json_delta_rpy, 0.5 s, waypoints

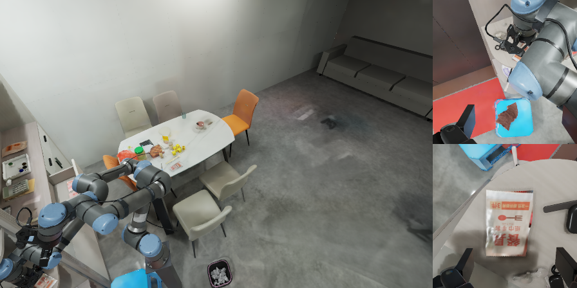R 640 281 126, 11 -8 -99, 55 84 -1, 85. L 362 343 521, 50 1 -87, -2 -100 -2, 88. Camera -242 836 1470, -21 -68 -70, -96 29 0

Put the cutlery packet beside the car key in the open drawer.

{"right": {"position": {"x": 0.8, "y": -6.5, "z": -87.7}, "rotation": {"roll": -0.1, "pitch": 0.0, "yaw": -3.8}}, "left": {"position": {"x": -0.1, "y": 0.1, "z": 0.0}}}
